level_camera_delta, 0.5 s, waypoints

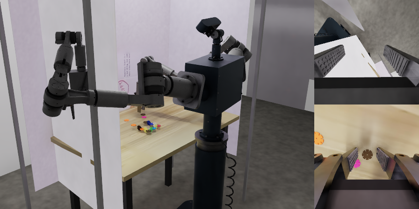R -105 803 2109, -7 100 4, 45 0 89, 43. L -294 529 1296, 0 100 1, -97 0 -22, 81. Camera 840, 0 34 94, 100 0 0

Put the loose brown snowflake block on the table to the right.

R512522498500500501501 L500500500
